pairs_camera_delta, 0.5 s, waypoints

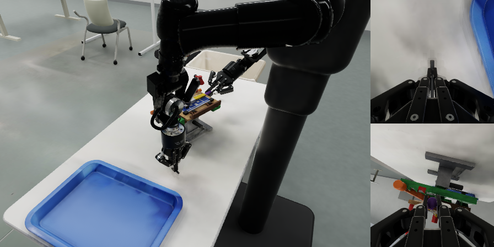R 102 -129 1099, -73 68 -11, 66 63 -41, 17. L -36 148 875, 0 80 60, -80 37 -48, 6. Camera 677, 1 -80 -60

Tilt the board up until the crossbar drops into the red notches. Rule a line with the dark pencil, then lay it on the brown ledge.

R: rotation rx=+0.0 ry=+0.0 rz=+0.1 grip=-17 | L: position x=-1 y=-10 z=-8 rotation rx=-0.2 ry=-0.1 rz=+0.0 grip=-6
